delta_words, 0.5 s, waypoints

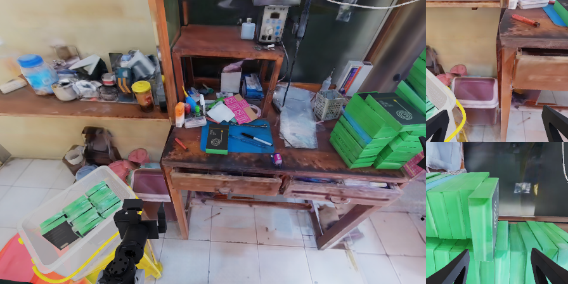R 564 365 385, -12 6 99, 0 -100 6, 60. L -193 603 293, -1 34 94, 100 0 1, 89. Base. Camera 629, 1 73 68, 100 -1 0

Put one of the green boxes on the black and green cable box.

R right 2 down 29 away 8 tipaway 3 ccw 1 tipleft 1 open 1 L right 0
